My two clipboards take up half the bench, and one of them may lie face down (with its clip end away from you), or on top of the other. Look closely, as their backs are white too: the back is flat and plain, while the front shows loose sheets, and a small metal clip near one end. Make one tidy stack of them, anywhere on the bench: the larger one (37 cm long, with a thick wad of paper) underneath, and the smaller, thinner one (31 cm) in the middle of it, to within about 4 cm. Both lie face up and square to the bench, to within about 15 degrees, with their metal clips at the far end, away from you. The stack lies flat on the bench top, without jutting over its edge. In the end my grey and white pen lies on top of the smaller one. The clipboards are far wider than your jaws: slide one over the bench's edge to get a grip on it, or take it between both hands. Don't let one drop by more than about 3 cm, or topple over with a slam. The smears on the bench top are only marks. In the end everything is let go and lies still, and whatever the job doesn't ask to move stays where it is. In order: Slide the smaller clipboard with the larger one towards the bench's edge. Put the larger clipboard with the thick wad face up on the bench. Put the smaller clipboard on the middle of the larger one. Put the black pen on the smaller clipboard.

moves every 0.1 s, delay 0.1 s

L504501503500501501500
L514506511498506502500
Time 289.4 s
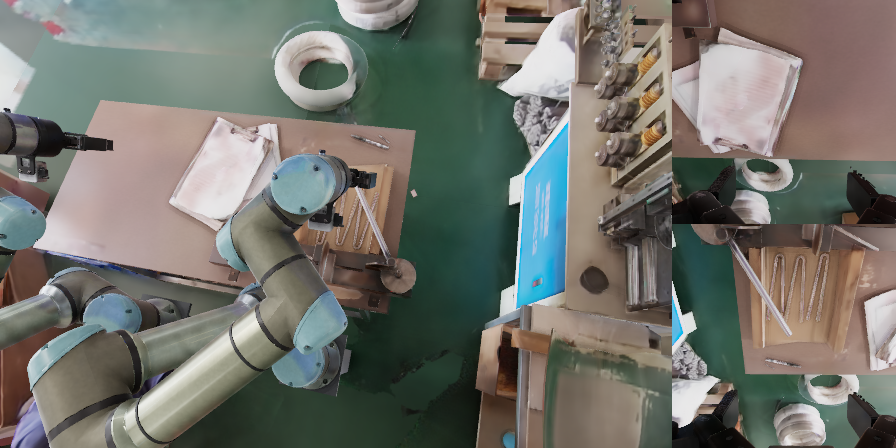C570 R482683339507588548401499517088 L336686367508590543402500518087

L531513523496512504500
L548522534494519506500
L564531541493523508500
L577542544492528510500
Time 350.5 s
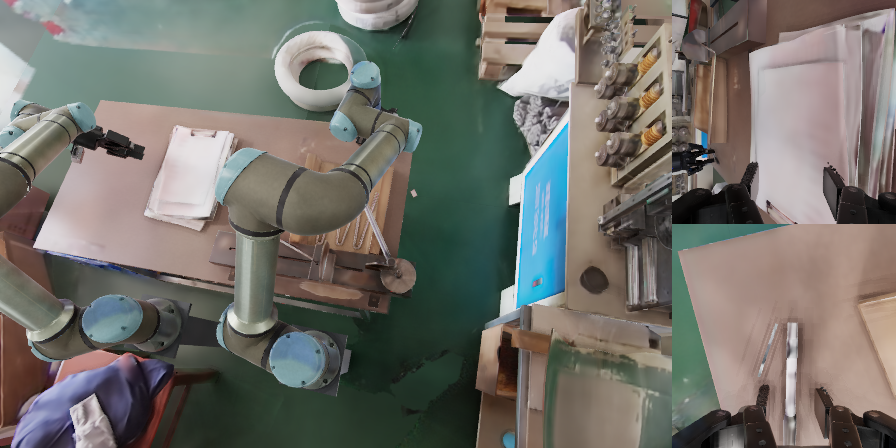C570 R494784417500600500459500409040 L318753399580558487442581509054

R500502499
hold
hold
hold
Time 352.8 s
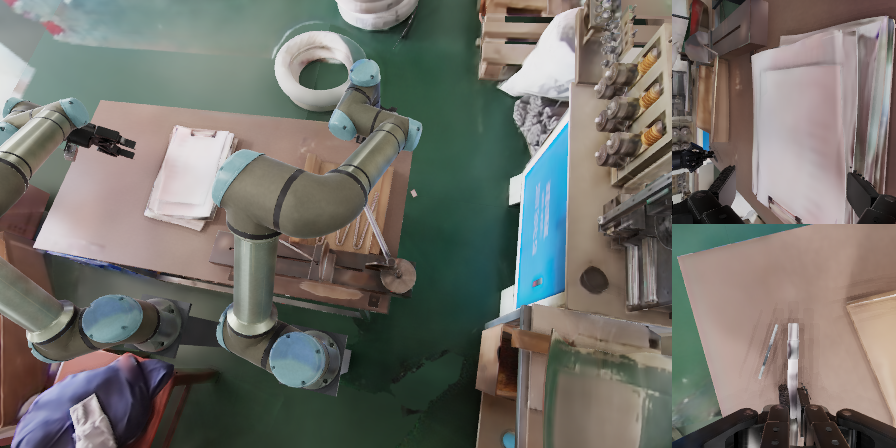C570 R493779416500600499458499409009 L314749399580558487442581509087

R500481500 L488493502
R500482500 L488493503
R500482500 L488493502
R500482500 L488493502
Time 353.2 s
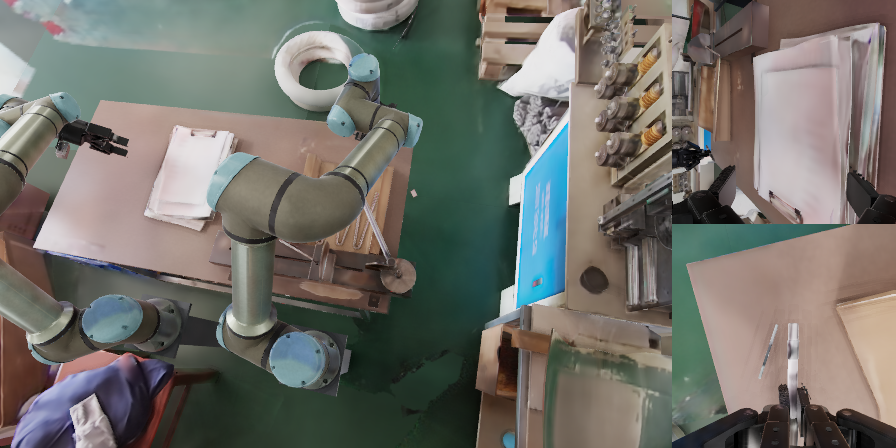C570 R493774415500600499458499409009 L310746400580558487442581509087

R500481500 L488493502
R499481499 L488493503
R499482499 L488493502
R499482499 L488493502
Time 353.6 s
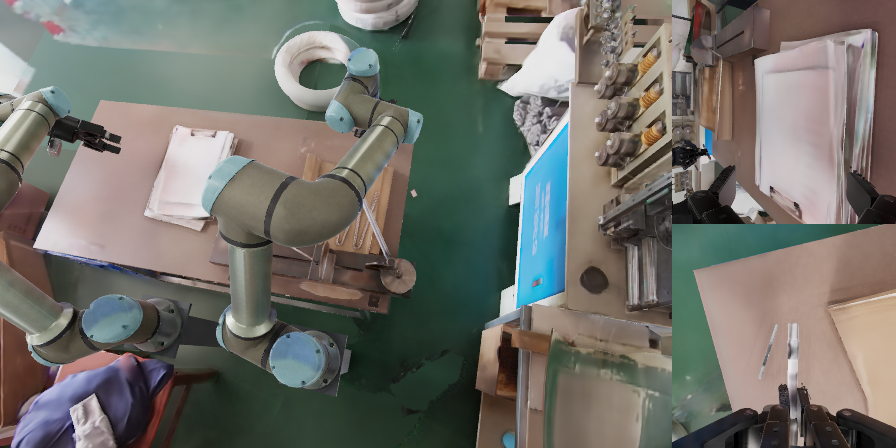C570 R493769415500600499458499409009 L306744400580558487442581509087

R500482500 L488493502
R500482500 L488493503
R500487501 L492496502
R500493501 L496499501
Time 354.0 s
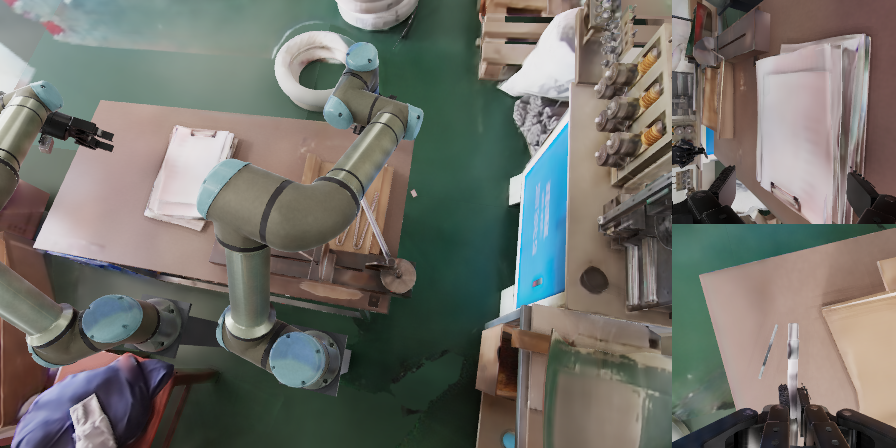C570 R492764414500600499458499409009 L302741401580558487442581509087

R500496501
R500497501
R500497501
R500497501
R500498501
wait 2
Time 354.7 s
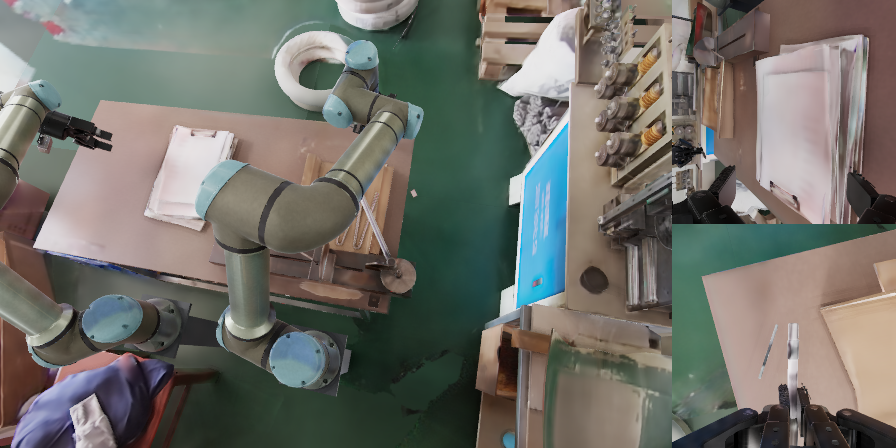C570 R492764414500600500458500409009 L302741401580558487442581509087

hold
R493499503
R472500509500498500492
R442501516499497500492
R409503521498495499492
R383504520498494499492
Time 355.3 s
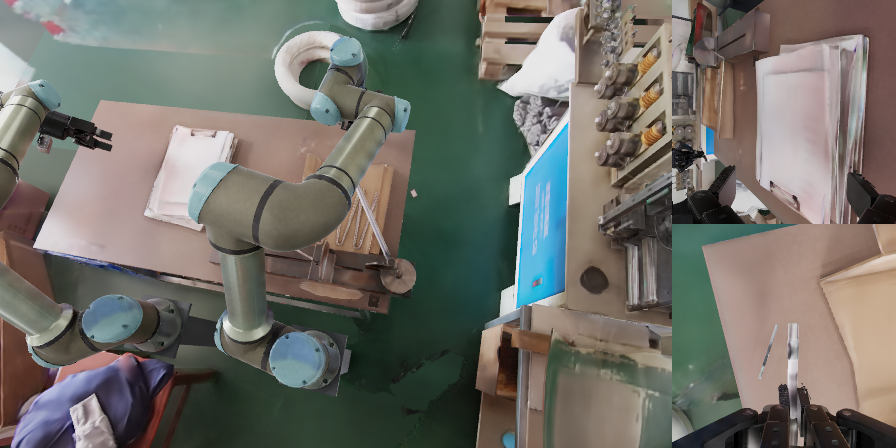C570 R475763419500600499461499408009 L302741401580558487442581509087

R361504515498492498492
R347505504498492498492
R399504499499495498492
R395504490499495498492
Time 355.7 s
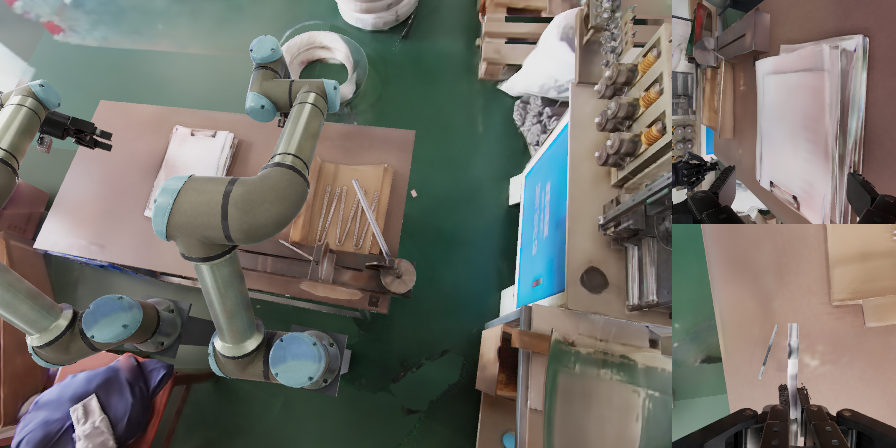C570 R425764422503600498470499405009 L302741401580558487442581509087

R382504480499494498492
R393504481499494498492
R401505473499495498492
R398505464499495498492
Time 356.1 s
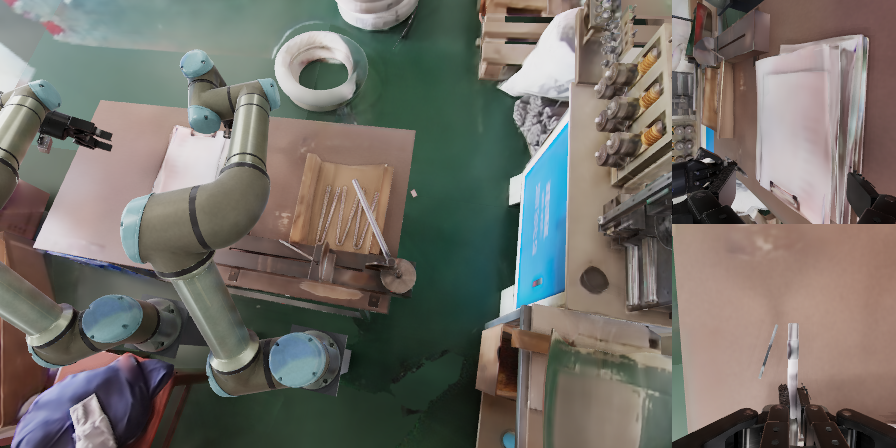C570 R393764416506600498475499403009 L302741401580558487442581509087

R368505448499493498492
R393505449500494498492
R420504457500495498492
R452504472500497499492
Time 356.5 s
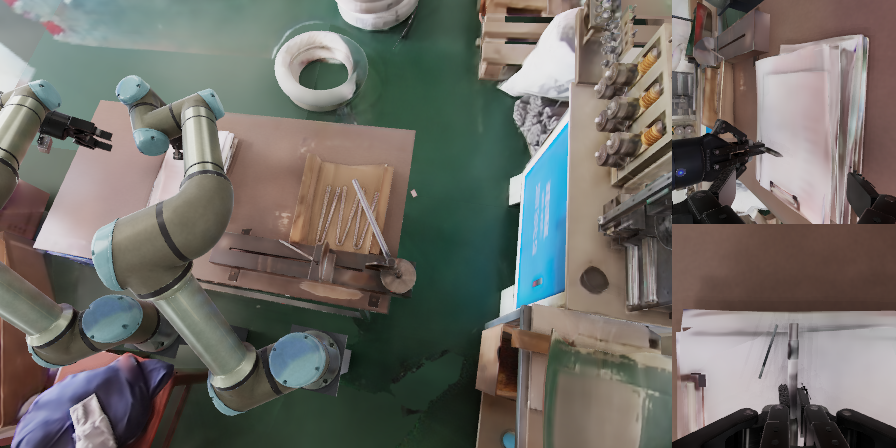C570 R351765398508600499483500401009 L302741401580558487442581509087

R480503487
R496503496
R500503499
R500503499
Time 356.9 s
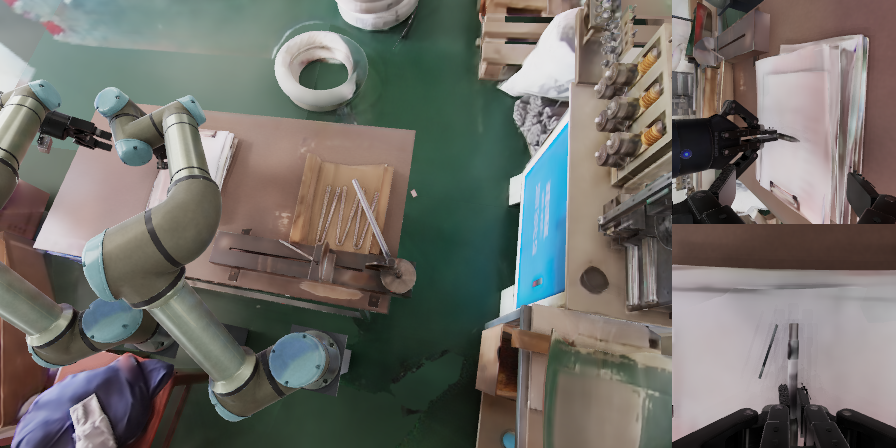C570 R346765395508600499484500401009 L302741401580558487442581509087

R500503499
R500502499
R500502499
hold
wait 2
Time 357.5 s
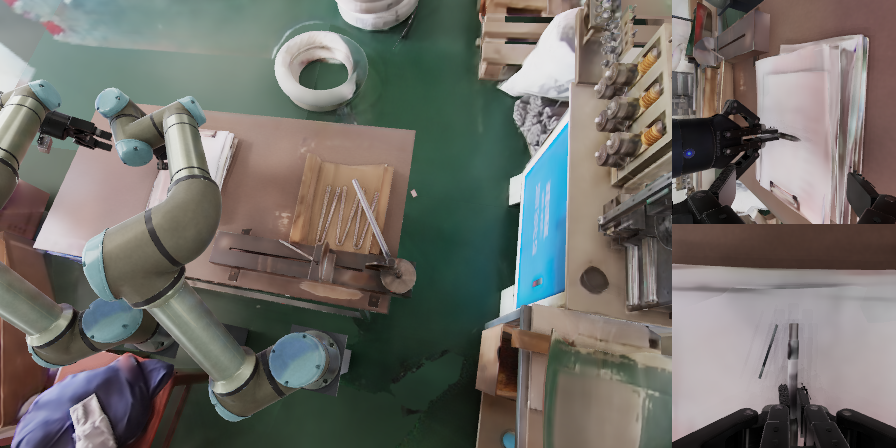C570 R346766395508600498484500401009 L302741401580558487442581509087

hold
R500507500
R500520500
R500525500
R500516500
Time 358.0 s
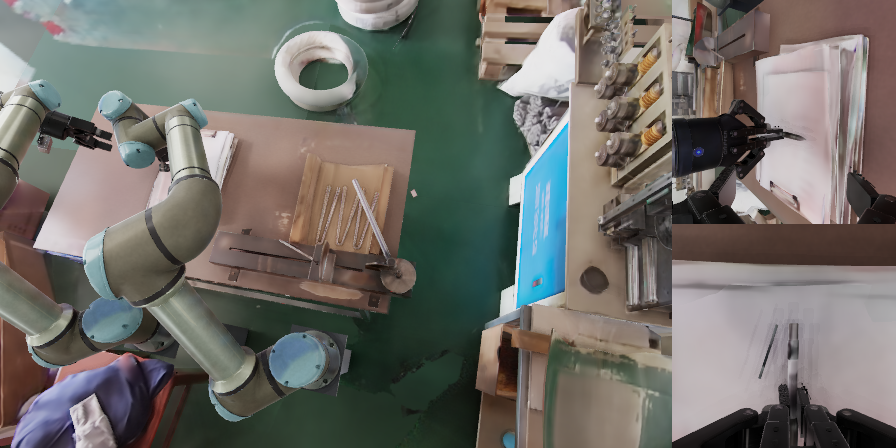C570 R346771395508600498484500401009 L302741401580558487442581509087

R500505500
hold
hold
hold
R500500501500500500540
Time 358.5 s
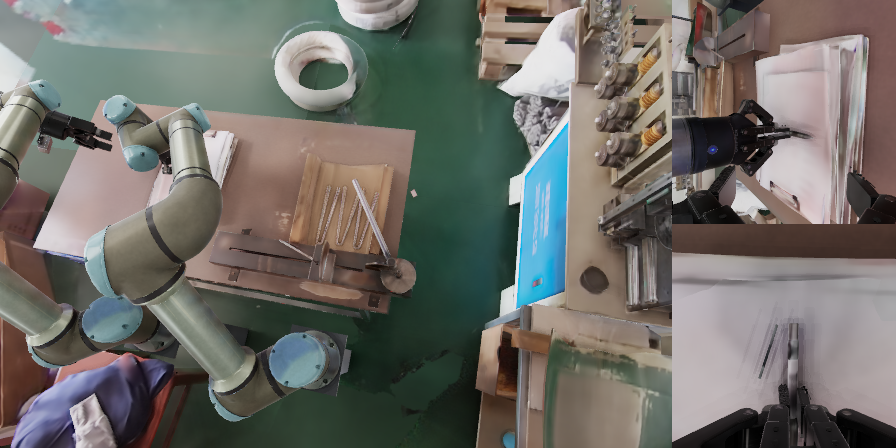C570 R346772395508600498484500401009 L302741401580558487442581509087

R500499500500500500540
R500499500500500500540
R500498500500500500540
R500497501500500500540
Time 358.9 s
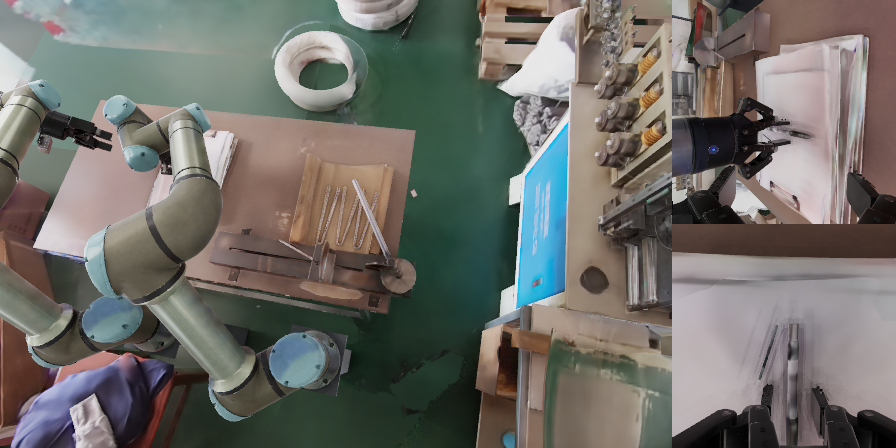C570 R346773395508600498484499401046 L302741401580558487442581509087

R500496501500500500540
R499491501501500500529
R500486500501500500517
R500482501
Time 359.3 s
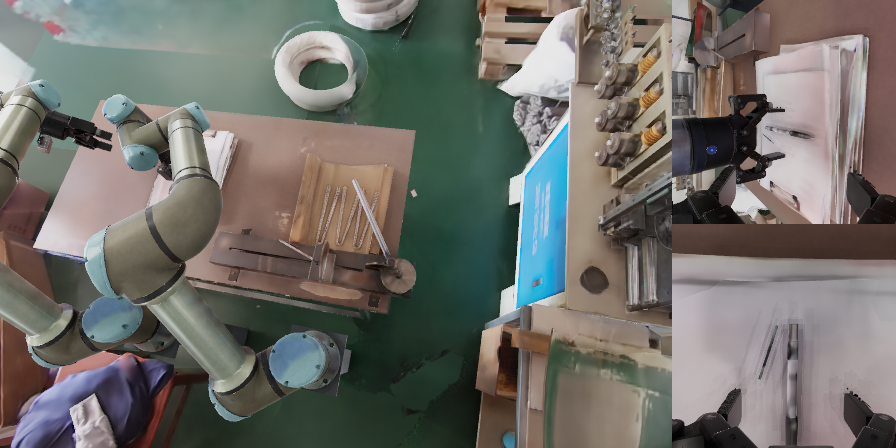C570 R346771395509600498484500401087 L302741401580558487442581509087

R500481501
R500482501
R500481501
R500482501
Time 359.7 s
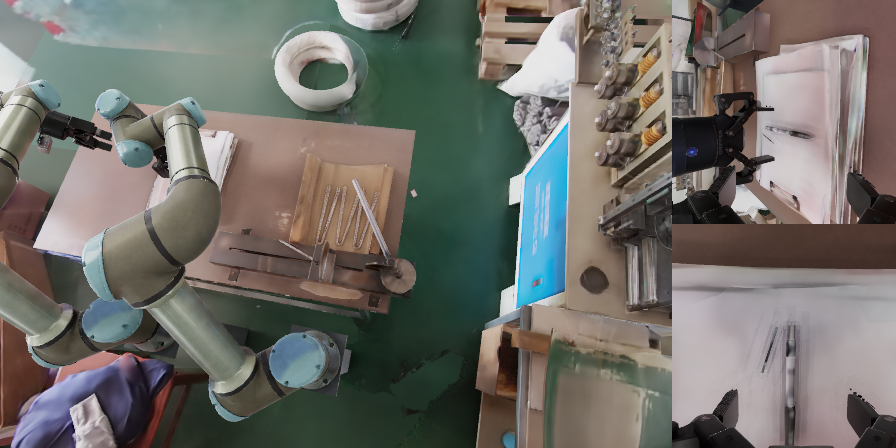C570 R346764395509600498484500401087 L302741401580558487442581509087

R500481501
R500482501
R500481501
R500482501
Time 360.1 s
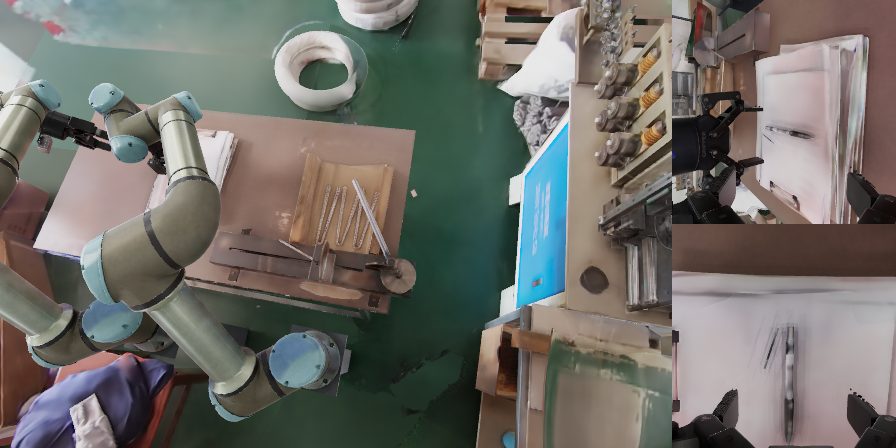C570 R346759395509600498484500401087 L302741401580558487442581509087

R500481501
R500482501
R500482501
R500482500
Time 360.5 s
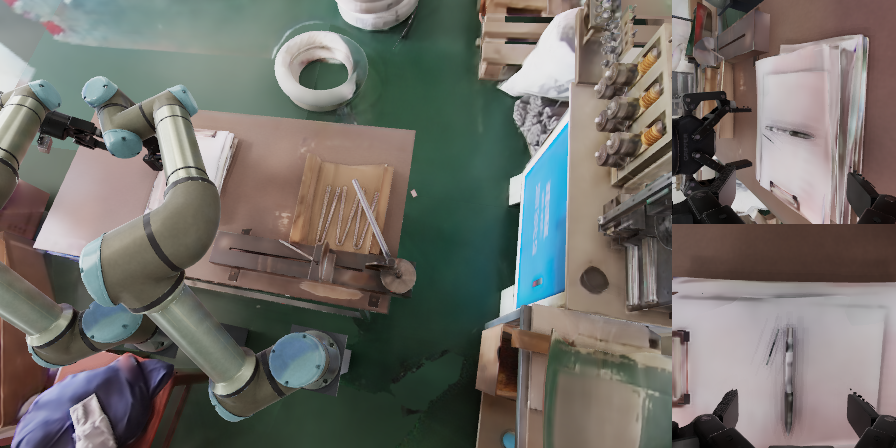C570 R346753395509600498484500401087 L302741401580558487442581509087

R500481500
R500487500
R500493501
R500498501
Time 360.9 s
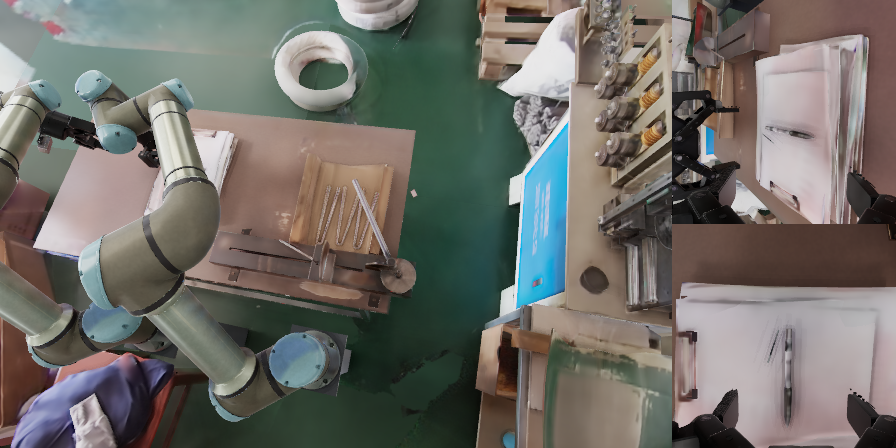C570 R346750395509600498484500401087 L302741401580558487442581509087

R500498501
R500498501
R500498500
hold
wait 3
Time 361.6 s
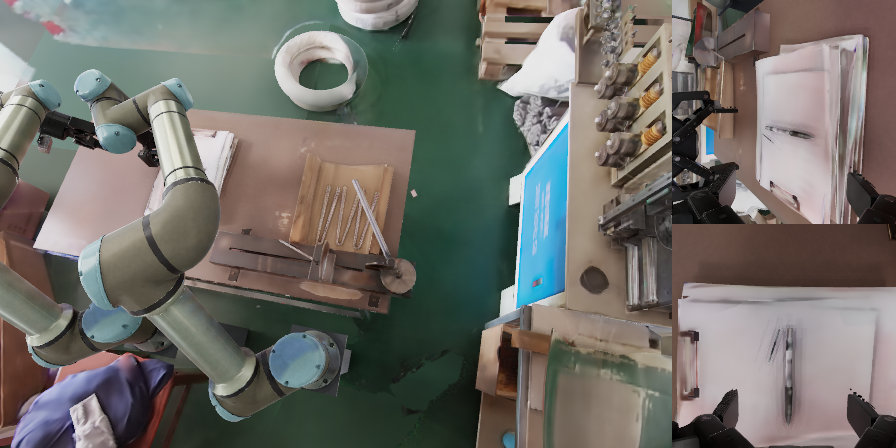C570 R346749395508600499484500401087 L302741401580558487442581509087

hold
hold
hold
hold
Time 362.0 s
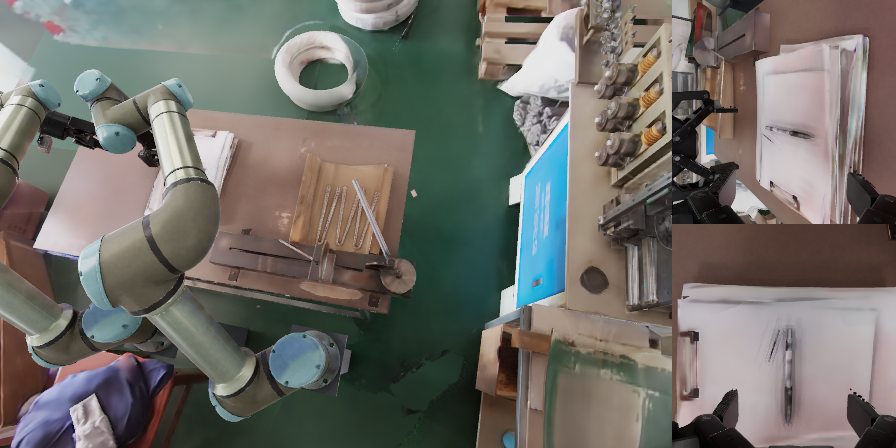C570 R346749395509600499484500401087 L302741401580558487442581509087

hold
hold
hold
hold
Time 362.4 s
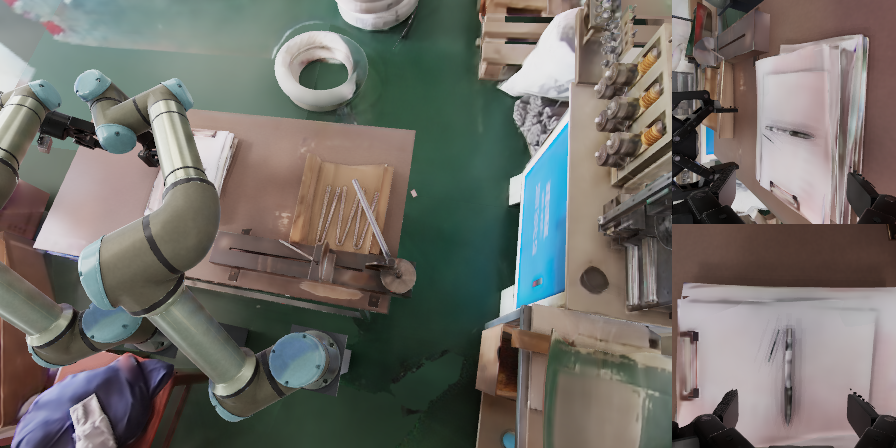C570 R346749395509600499484500401087 L302741401580558487442581509087

hold
hold
hold
hold
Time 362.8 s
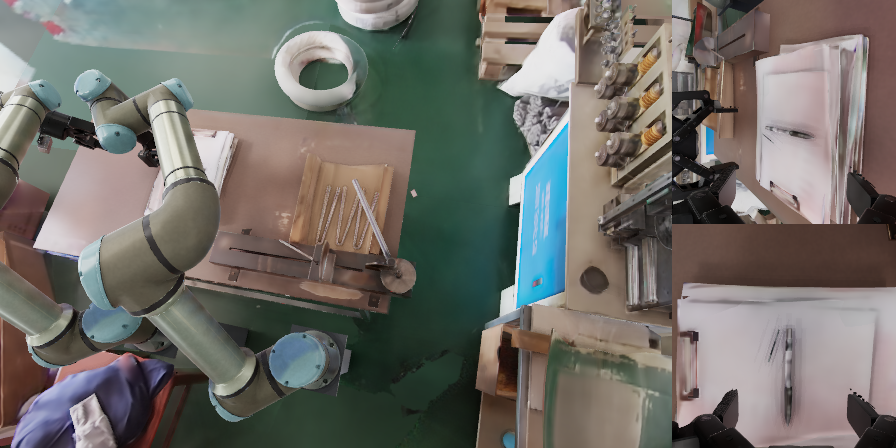C570 R346749395509600499484500401087 L302741401580558487442581509087

done
